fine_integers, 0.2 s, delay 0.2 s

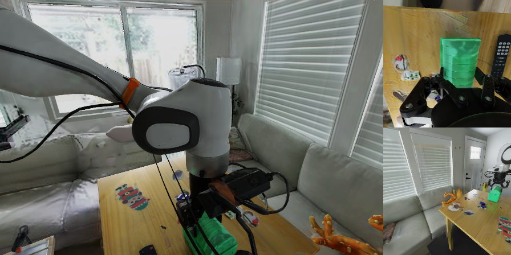R 510 -202 87, 0 0 -100, -100 1 0, 70. Camera 315 -482 480, 46 81 -37, 86 -50 -2
51019,-20240,8679,-22123,22237,16,6955

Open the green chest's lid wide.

51336,-20466,9032,-22866,22989,1645,2971
